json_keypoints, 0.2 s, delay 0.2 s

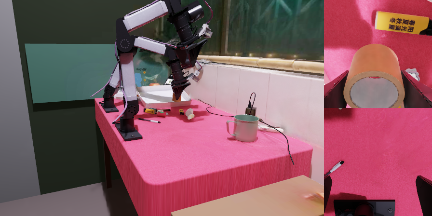R 273 -275 300, 45 0 -89, -1 -100 0, 87. L 354 -2 93, 29 -2 -96, -30 -95 -7, 50. Camera -227 -1187 357, 37 90 -25, 93 -38 0
{"right": {"points": [218.4, -274.6, 406.7, 273.4, -221.3, 299.9, 272.5, -328.3, 299.7]}, "left": {"points": [319.3, 0.1, 208.1, 343.3, -35.7, 90.7, 364.1, 31.0, 95.5]}}

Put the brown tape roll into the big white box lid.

{"right": {"points": [218.4, -274.6, 406.7, 273.5, -221.3, 300.0, 272.6, -328.2, 299.7]}, "left": {"points": [383.5, 97.6, 227.2, 417.9, 92.0, 111.4, 427.8, 118.4, 116.7]}}
